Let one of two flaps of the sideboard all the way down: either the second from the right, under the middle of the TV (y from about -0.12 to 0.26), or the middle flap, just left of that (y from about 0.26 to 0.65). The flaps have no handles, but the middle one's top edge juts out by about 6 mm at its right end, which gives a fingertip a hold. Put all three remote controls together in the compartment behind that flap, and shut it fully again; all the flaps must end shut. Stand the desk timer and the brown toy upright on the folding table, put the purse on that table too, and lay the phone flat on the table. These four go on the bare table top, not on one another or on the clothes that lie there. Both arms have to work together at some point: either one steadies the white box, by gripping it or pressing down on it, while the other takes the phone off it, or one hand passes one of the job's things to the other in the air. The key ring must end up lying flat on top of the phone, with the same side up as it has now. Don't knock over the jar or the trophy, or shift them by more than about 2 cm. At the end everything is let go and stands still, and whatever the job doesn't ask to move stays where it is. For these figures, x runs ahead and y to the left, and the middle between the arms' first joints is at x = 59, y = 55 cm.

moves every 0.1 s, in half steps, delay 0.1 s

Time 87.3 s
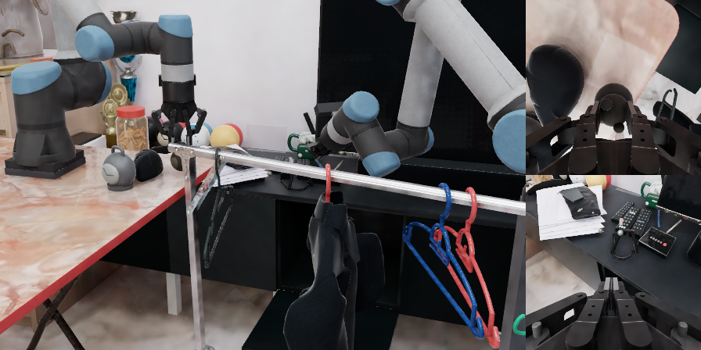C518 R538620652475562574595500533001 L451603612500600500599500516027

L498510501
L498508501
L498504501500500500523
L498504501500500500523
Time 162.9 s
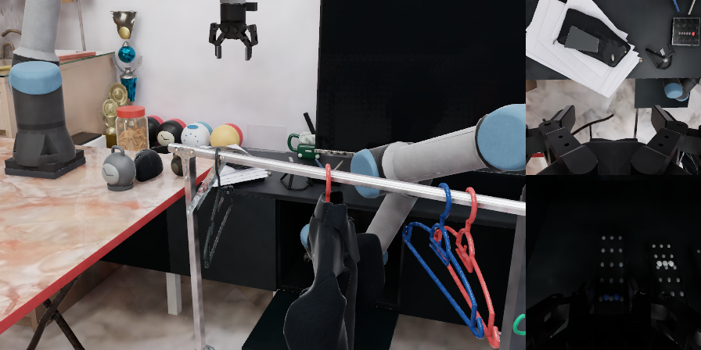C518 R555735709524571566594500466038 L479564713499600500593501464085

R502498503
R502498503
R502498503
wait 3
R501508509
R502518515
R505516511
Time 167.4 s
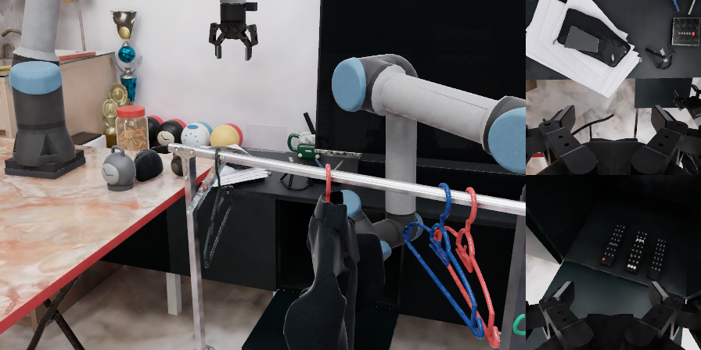C518 R553692658502573568600499498085 L479564713499600500593501464085

hold
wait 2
R503506501497498499500
R516528500491496496500
R537558499480490491500
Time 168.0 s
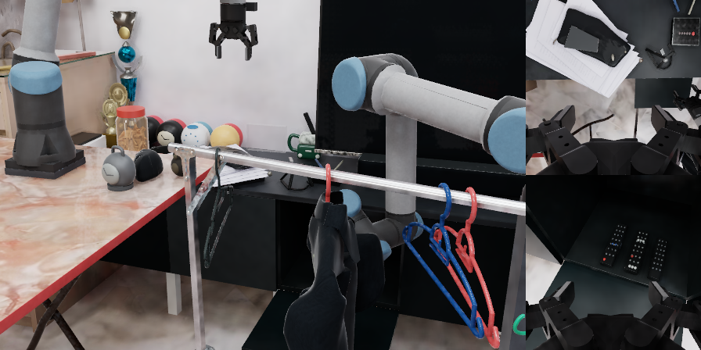C518 R553693658501574567600499500085 L479564713499600500593501464085

R561592493471486487500
R579616484461480486500
R592636470452478487500
R600646453445474491500
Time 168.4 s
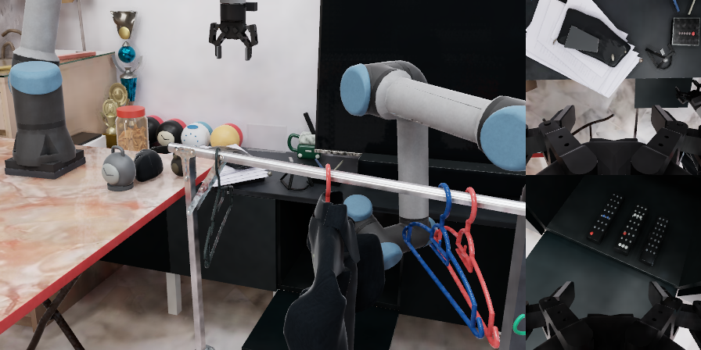C518 R565712656501587549599492512085 L479564713499600500593501464085

R604650432441472499500
R601644413438472510500
R591632395438472521500
R574614383443476533500
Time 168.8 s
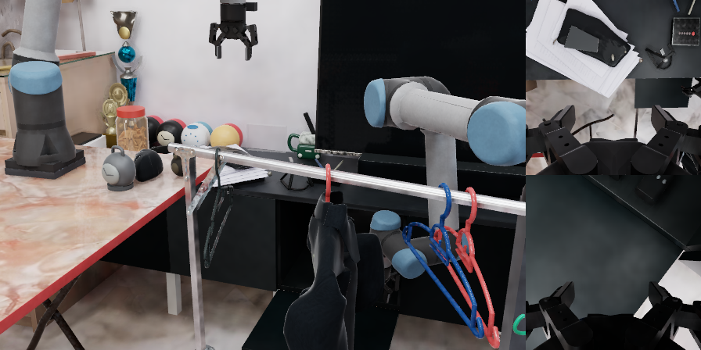C518 R583737642491599512595505531085 L479564713499600500593501464085

R556592377449480543500
R537570379456486550500
R520548390463492558500
R503526405472500562500
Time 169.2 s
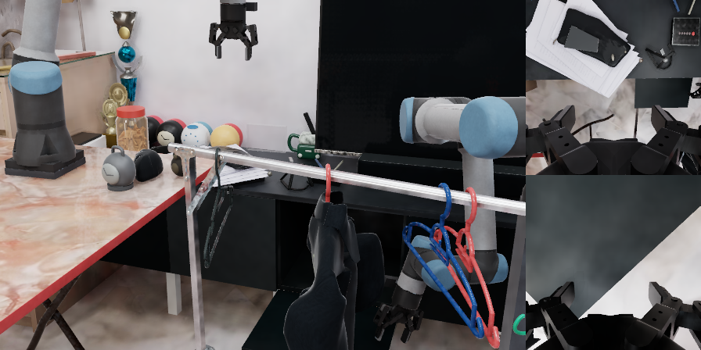C518 R590751620462590480584543534085 L479564713499600500593501464085

R490508422482508563500
R484496439491512559500
R484490458497516553500
R484486474499518545500
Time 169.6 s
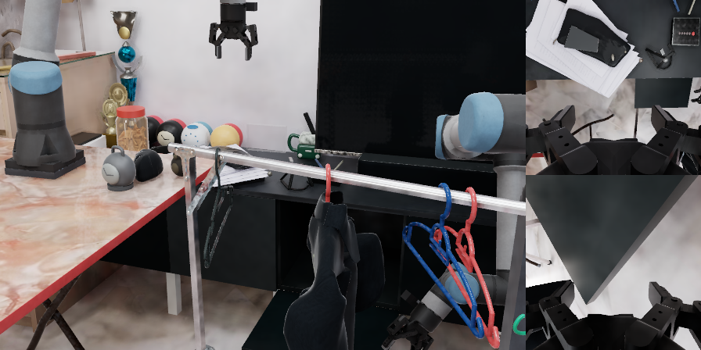C518 R588750608430568477563573525085 L479564713499600500593501464085

R486484485501518537500
R490488492502514527500
R495494496503510517500
R498500497501504506500
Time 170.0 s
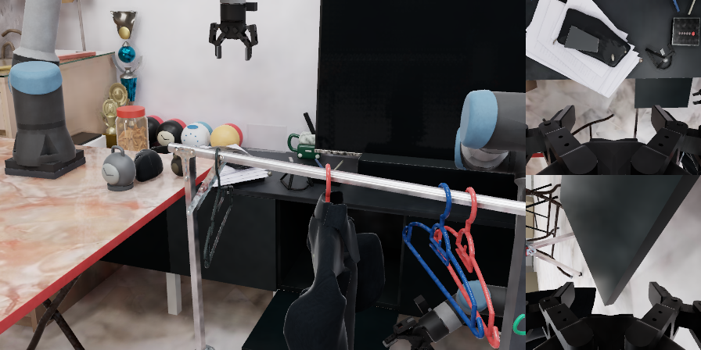C518 R586748607417553485550584521085 L479564713499600500593501464085

R498502497
R500502496
hold
hold
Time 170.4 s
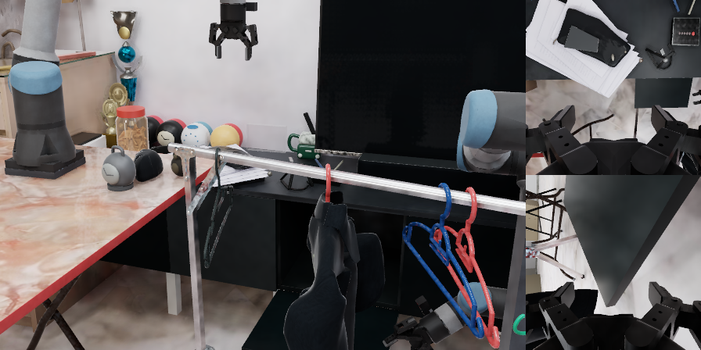C518 R586748607416553486550584521085 L479564713499600500593501464085

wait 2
R492510498498500501493
R485520498499502503493
R478526495499502503494
R478524495
R478524495
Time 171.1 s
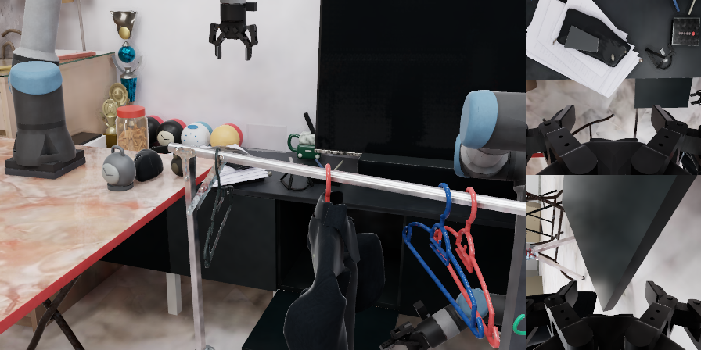C518 R583751606416552487549585520078 L479564713499600500593501464085

R478524495
R482520494499500503500
R478510495499502505500
R473502493498502508500
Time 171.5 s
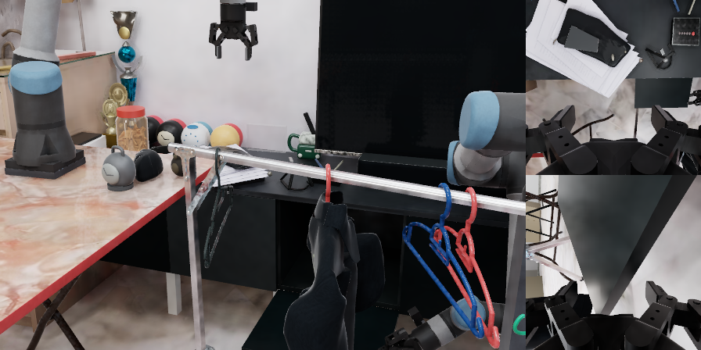C518 R580755605415551487548586520078 L479564713499600500593501464085

R465498493496504509500
R467498492496502509500
R480492494494502506500
R490486495493502504500
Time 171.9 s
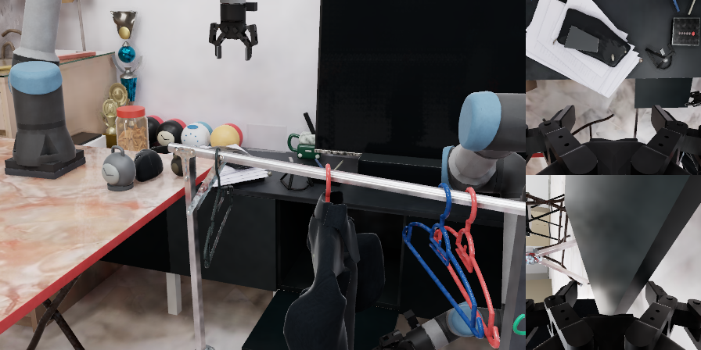C518 R574754604412546487544588517078 L479564713499600500593501464085

R498480497492502502500
R497478499493502504500
R500472500491502505500
R499468503489504505500
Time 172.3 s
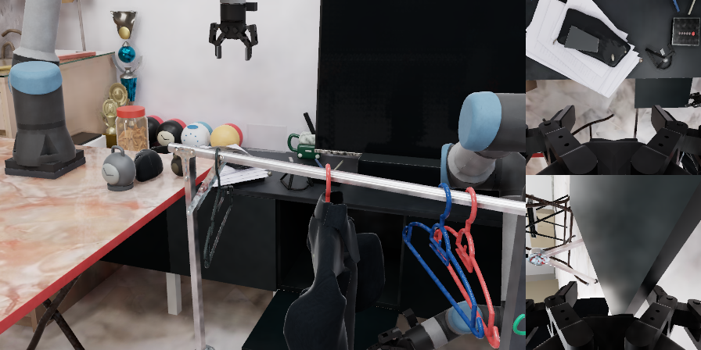C518 R574751603411543486542590512078 L479564713499600500593501464085

R501462502487504506500
R500458504485506507500
R502454503484506508500
R500452504484506508500
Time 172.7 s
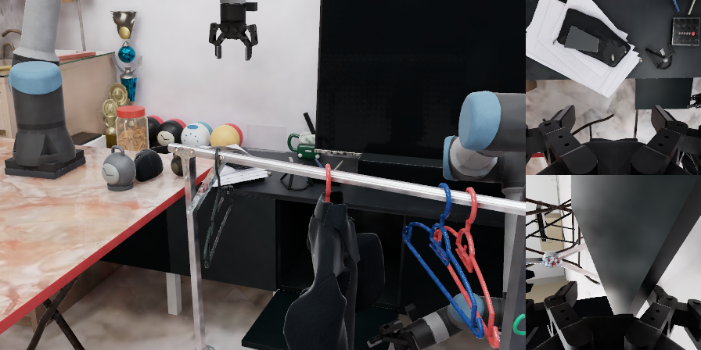C518 R574744603409539485539592502078 L479564713499600500593501464085

R500452504484506508500
R500452504484508508500
R501448506481510507500
R502446508480510505500
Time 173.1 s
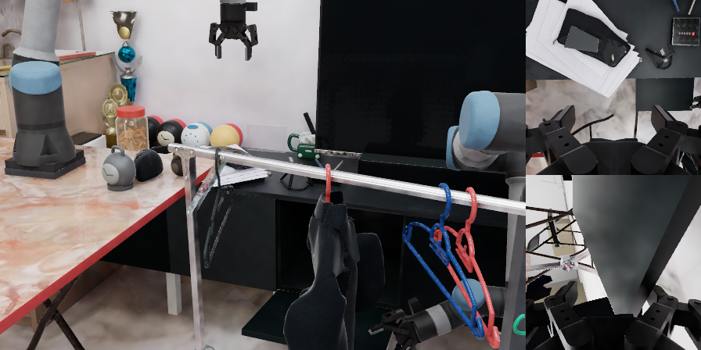C518 R574736604407533485535593491078 L479564713499600500593501464085

R503444512477510505500
R504444514477512505500
R503442517477514505500
R503442517478514502500
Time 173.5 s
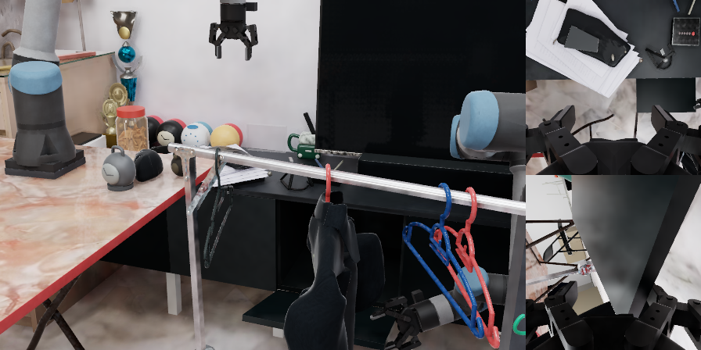C518 R575727606405529487531592476078 L479564713499600500593501464085

R503442517478512502500
R503442517476512503500
R505444520476514503500
R505446523477516500500
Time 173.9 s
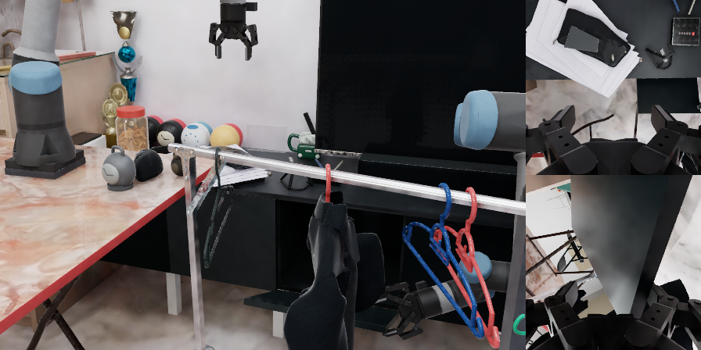C518 R576717609404526490528587461078 L479564713499600500593501464085

R507450526476518496500
R507452526475520494500
R508452528475522494500
R508452528476522496500
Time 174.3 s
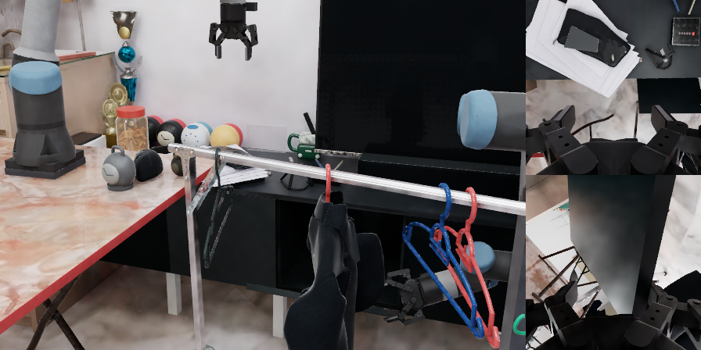C518 R577709613404529497525579445078 L479564713499600500593501464085

R509454530478520495500
R509454530477520493500
R509456530476520491500
R510458529478522490500
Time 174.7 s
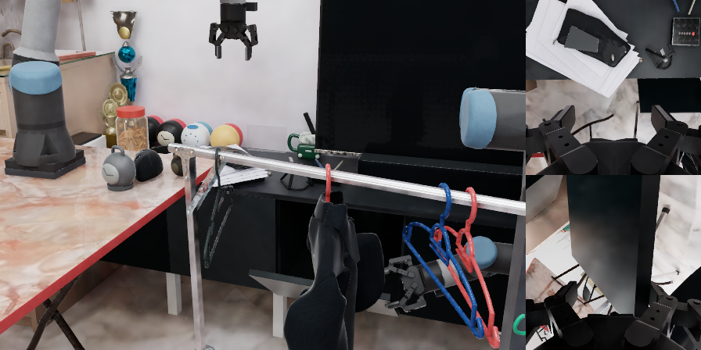C518 R578702618406534505521569431078 L479564713499600500593501464085

R509464527478524487500
R507468524479524485500
R506472522478524483500
R506472517480524482500
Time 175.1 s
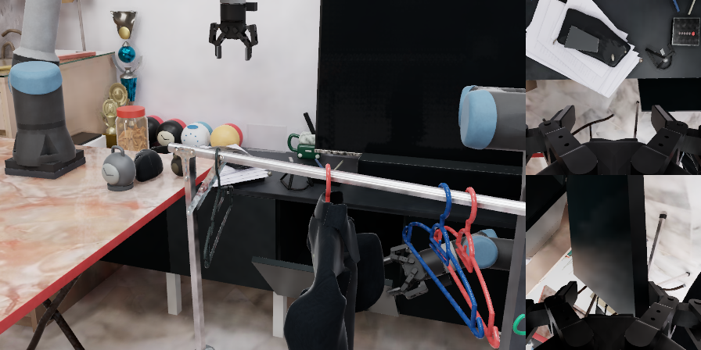C518 R580697623411544513516557419078 L479564713499600500593501464085

R507472519480524482500
R507472519480524482500
R505474520481524481500
R506474517486524481500
